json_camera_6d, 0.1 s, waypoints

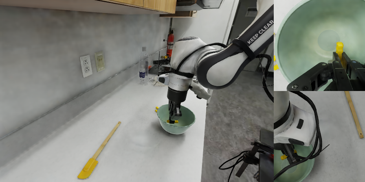R 156 131 599, -3 89 46, -3 46 -89, 9. Camera 456, 1 -88 -47
{"arm": {"position": [0.156, 0.131, 0.599], "rotation": [0.999, 0.037, -0.009, -0.025, 0.460, -0.887], "gripper": 0.009}}

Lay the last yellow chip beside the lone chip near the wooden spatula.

{"arm": {"position": [0.157, 0.090, 0.565], "rotation": [1.000, 0.022, 0.008, -0.003, 0.464, -0.886], "gripper": 0.000}}
